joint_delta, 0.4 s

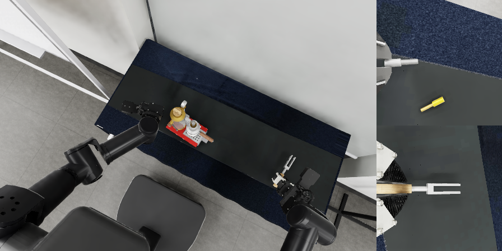R joints -14 -41 5 -79 -56 65 -14, 491 -471 62, 38 -6 -92, -17 -99 0, 18. L joints -32 10 -43 -56 115 -43 76, 455 236 63, -2 20 -98, 97 23 3, 12. Camera 273 -83 1174, 22 12 -97, 45 -89 -1

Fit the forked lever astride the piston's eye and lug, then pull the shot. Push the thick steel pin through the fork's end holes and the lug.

R588423496334468531545482 L517578420338486533577488
